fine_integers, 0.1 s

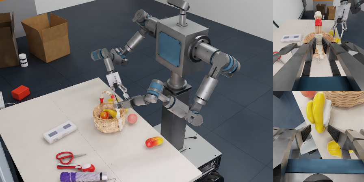R 365 -123 46, -6 46 -88, 86 -43 -28, 54. L 515 68 211, 9 -81 -58, -99 -11 0, 18. Camera 1204 1305 1275, -46 -69 -56, -83 56 0
36486,-12279,4588,-23171,-13451,-2552,5371,51535,6786,21132,17485,-15690,9039,1792

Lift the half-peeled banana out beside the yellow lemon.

36486,-12279,4588,-23166,-13443,-2531,5498,51522,6777,21144,17465,-15711,9049,0
